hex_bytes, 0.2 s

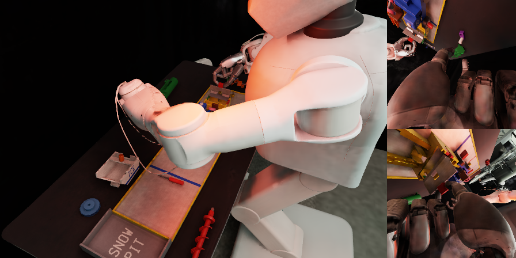R 126 655 996, -32 78 -54, 87 1 -50, 19, tips -50 -79 195, -48 -108 197, -28 -77 96, -8 -81 90, 9 -89 81. L -175 621 828, 28 87 41, -82 -1 57, 31, tips -54 73 195, -52 113 196, -29 79 95, -10 81 92, 9 87 82. Camera 765, 0 68 73, 100 0 0

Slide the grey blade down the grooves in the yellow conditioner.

8187FC81D800800800FFF800800800800800800800800800800800800800800800800800800800800800A81800800800800800800800800800800800800800800800
